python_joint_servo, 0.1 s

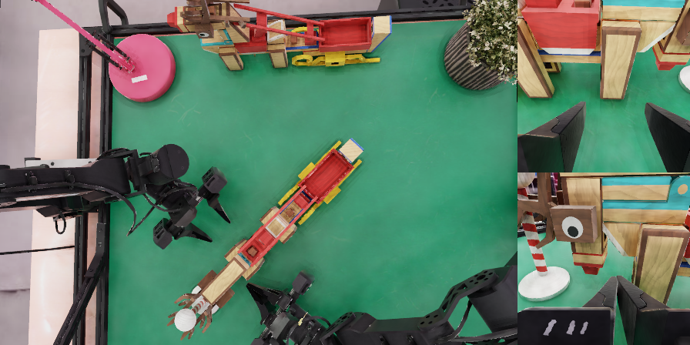R joints 33 147 92 28 65 24, -175 96 53, 55 82 -18, 83 -56 1, 0. L joints 14 88 17 23 47 40, -59 168 55, -60 -62 -50, -72 70 0, 49. Camera 13 -20 822, 5 13 -99, 0 -99 -13
right.servo_j([0.584, 2.565, 1.613, 0.494, 1.136, 0.410])
right.gripper.move(0.000)
left.servo_j([0.247, 1.532, 0.289, 0.393, 0.827, 0.690])
left.gripper.move(0.049)

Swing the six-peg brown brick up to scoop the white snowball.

right.servo_j([0.574, 2.574, 1.622, 0.507, 1.126, 0.400])
left.servo_j([0.175, 1.640, 0.278, 0.567, 0.776, 0.611])
